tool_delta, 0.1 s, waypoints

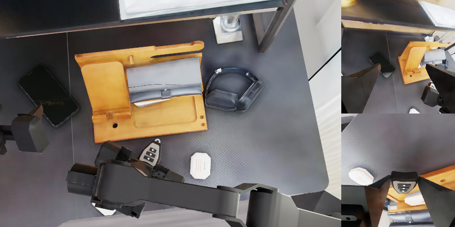R -52 904 117, 18 91 37, -90 0 44, 45. L -277 702 187, 26 64 72, 96 -27 -10, 83. Camera 961, 0 97 25, 100 0 0

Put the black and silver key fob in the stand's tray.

R478487497496500489490 L500500500500500500502
